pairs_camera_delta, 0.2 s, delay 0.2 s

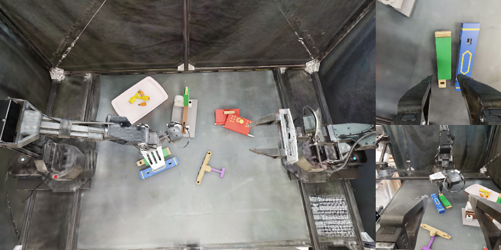R 184 34 619, -100 4 5, -2 -94 34, 62. L -130 106 804, 0 34 94, 45 84 -30, 39. Camera 869, 1 -35 -94

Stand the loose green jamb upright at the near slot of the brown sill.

R: position x=+0 y=+0 z=+0 | L: position x=-1 y=+14 z=+33 rotation rx=-0.1 ry=-0.3 rz=+0.3 grip=-1
